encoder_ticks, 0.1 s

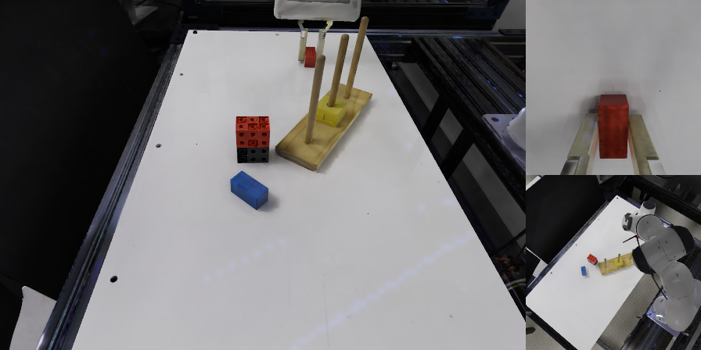R joints 1 33 -37 -126 40 147 -108, 422 -338 18, 0 1 -100, 100 -7 0, 28. Camera 562 454 402, -2 -68 -73, -100 1 2
2060,2423,1628,618,2502,3719,824,28

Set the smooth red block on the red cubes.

2074,2410,1612,614,2480,3705,831,0
